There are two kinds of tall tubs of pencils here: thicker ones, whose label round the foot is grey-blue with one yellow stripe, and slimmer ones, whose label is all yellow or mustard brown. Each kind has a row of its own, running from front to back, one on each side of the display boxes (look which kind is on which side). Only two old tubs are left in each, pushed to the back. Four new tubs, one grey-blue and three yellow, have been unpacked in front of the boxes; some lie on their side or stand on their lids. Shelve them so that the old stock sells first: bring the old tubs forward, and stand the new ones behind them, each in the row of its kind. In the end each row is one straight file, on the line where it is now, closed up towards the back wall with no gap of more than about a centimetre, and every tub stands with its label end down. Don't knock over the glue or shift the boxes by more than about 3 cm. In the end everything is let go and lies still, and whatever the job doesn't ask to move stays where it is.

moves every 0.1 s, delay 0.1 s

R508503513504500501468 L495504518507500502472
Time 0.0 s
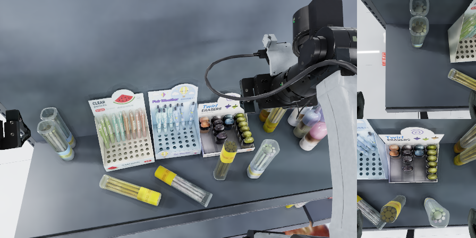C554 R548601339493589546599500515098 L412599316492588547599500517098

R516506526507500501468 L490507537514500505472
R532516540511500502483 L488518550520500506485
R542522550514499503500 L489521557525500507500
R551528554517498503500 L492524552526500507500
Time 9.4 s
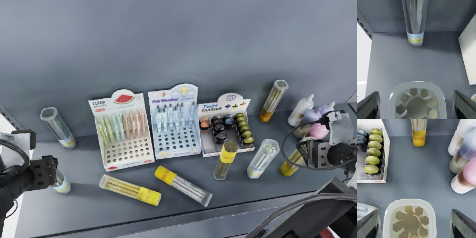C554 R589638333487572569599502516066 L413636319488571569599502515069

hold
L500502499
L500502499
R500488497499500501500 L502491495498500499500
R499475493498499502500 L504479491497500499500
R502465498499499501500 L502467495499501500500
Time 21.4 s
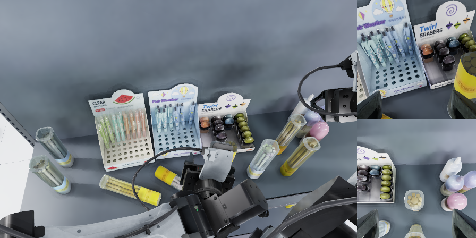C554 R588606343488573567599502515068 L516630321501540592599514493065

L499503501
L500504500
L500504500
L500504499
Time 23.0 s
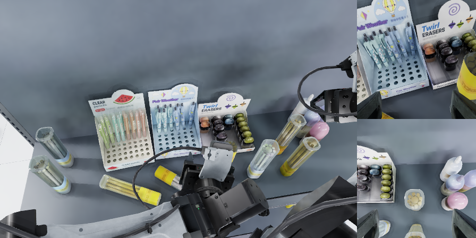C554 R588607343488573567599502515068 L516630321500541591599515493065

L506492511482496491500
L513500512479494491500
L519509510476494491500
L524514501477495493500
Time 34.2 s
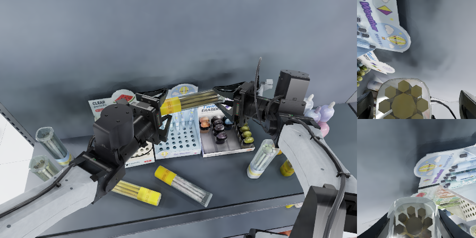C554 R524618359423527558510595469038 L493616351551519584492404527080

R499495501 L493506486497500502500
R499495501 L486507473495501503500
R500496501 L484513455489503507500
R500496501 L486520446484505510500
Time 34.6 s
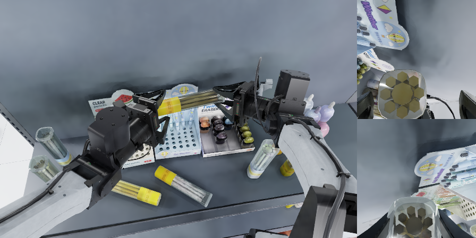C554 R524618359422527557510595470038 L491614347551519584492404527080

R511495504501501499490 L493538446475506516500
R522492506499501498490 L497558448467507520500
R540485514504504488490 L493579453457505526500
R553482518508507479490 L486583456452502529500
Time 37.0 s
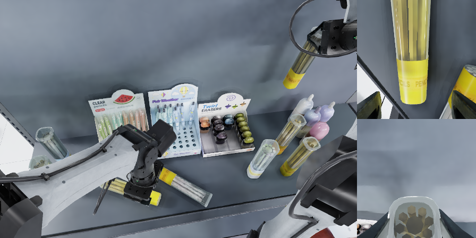C554 R584585377484557581598502519038 L478662310497600499530501596066

R503512499496502500490
R502509499497502500490
R501506500
R500502500
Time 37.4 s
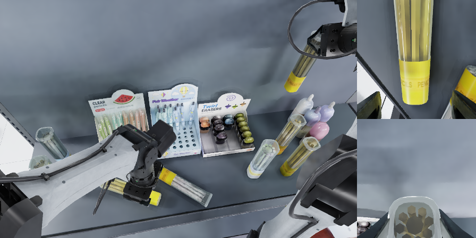C554 R585588377486559579599501517038 L477662310497600499530502596066

hold
R498499500
R498499500
R498499500
R498498500
R499498500
R499498500
R499498500
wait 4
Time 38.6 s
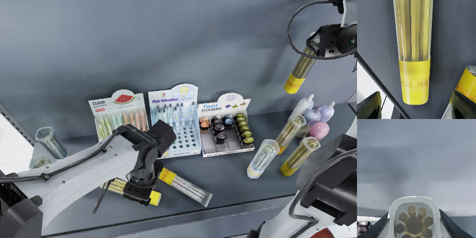C554 R585588377486560579599502516038 L477662310497600499530502595066

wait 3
R501499502502500499490 L504511503502500499500
R502500504504500498490 L507521506504500497500
R503508505504500498490 L505531502503500498500
R502513503505500498490 L501536497500500500500
R501517502506501497490 L500529495499500501500
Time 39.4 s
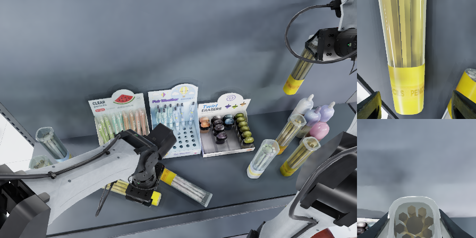C554 R586592378486560579599502516038 L478668311499600501530499595066

R501519502507501496490 L499521494498499502500
R501523503507501496490 L499512496
R502526504507502496490 L498507496
R503531505506502496490 L498505496
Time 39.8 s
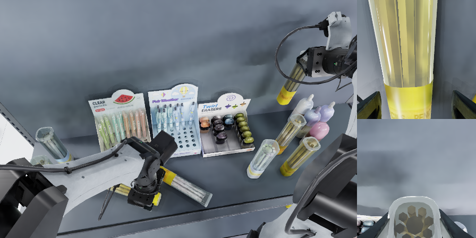C554 R585604378486559579599502516038 L479673310498600500531500595066

R503534505506503496490 L497504495
R503533511506503496490 L497504495
R502532517506502496490 L497504495
R501529523506502496490 L497504495
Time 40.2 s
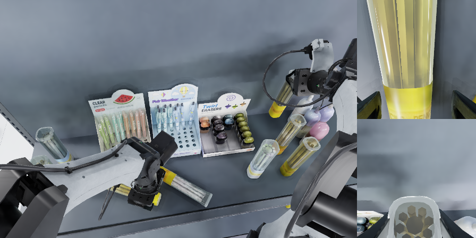C554 R584620378487559579599502515038 L478674310498600500531500595066

R501533528505501497490 L498503497
R501538527501502499490 L499502498
R500540524
R501531517498502500490
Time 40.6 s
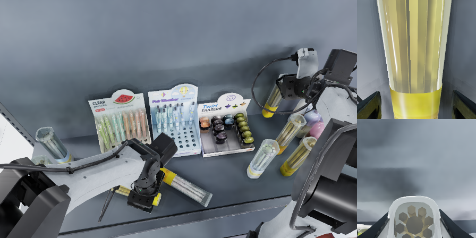C554 R582631385487558581599501515038 L478675309497600499530502596066

R501523512498502500490
R503513507
R504507504
R504505503
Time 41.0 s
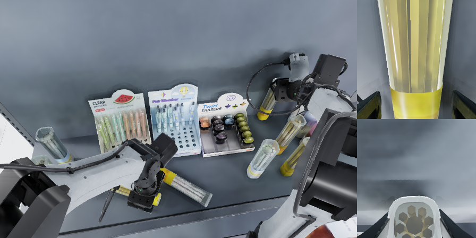C554 R581637388487559580599502515038 L478675309497600499529502596066

R504505502
R503505502
R503505501
R502505501
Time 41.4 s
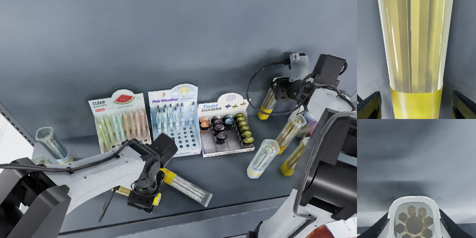C554 R581637388488559580599501514038 L478675309497600499529502596066

R501503500
hold
hold
hold
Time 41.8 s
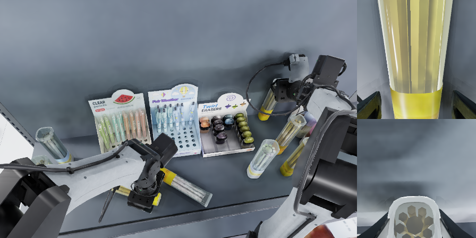C554 R582638388488560579599501513038 L478675309497600499529502596066

R500500500500500500530 L500500500500501500460
R500500500500500500530 L500500500500501499460
R500500500500500500527 L500500500500500499460
L500500500500500499466
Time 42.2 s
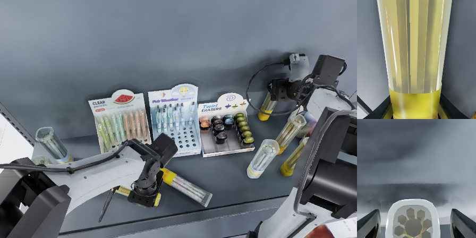C554 R582638389489559580599501513066 L478675309496600499529502596034

R499502498 L500499500500500499466
R499502498 L500500500500500499466
R499502498
R498492491497500502500 L500485500502503502490
R497482484494500504500 L499470500503506504490
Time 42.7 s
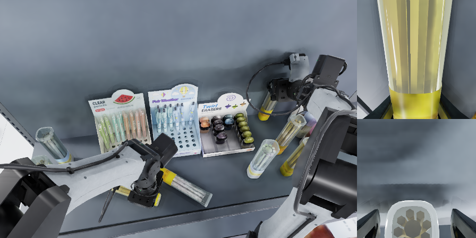C554 R582638389489559580599501513067 L478675309496600499529502596034

R490467474491501507500 L507453506512517507490
R485448468491502509500 L516438512522527508490
R469439457488504514500 L526438518530535508490
R456442447483506519500 L528446521533538510490
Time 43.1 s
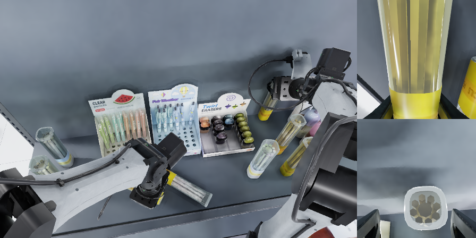C554 R579631383486565574599508511067 L482665309493599511546493589034

R443454438477507523500 L527457526533538513490
R434462433473507524500 L530462531534538514490
R435471432472507523500 L533462537535538516490
R438474432472507520500 L534462541536538517490
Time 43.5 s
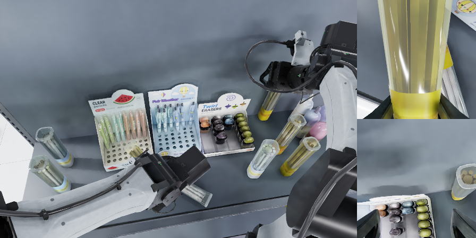C554 R563614369476573565596527504067 L491657312492592539578481559034

R448482440475507516500 L535464546537536520490
R455487449478506512500 L536467549537534523490
R468496464483505508500 L537471551537530528490
R477501476488504505500 L538474552537528531490
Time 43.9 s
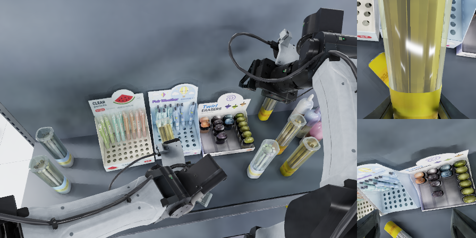C554 R547608356467580551591541495067 L500651320497578563596484524034

R488501485493503503500 L536475552535523534490
R495498490497502501500 L534472551534520535490
R499497491 L532472546529515533490
R500497491 L532469542525512530490
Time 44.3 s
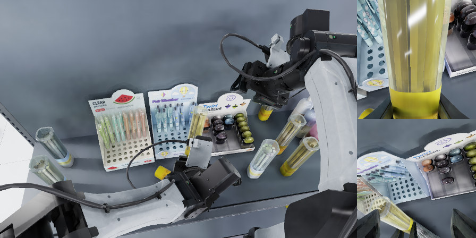C554 R541609352464582544589545489067 L509653333495555583597522492034

R500497491 L531464536520507520490
R500497492 L528462530515504512490
R500497493 L520465521511501504490
R500499495 L513471515509499499490
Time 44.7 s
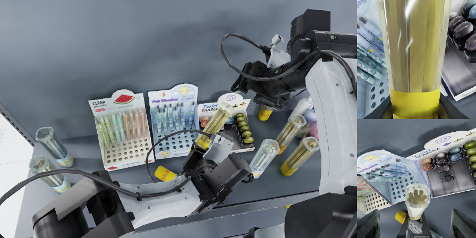C554 R541609351465583544589544488067 L517651341493544590587547484034

R500500497 L507477510508498497490
L507480509507498496490
L507480509507498495490
L507481509507498494490
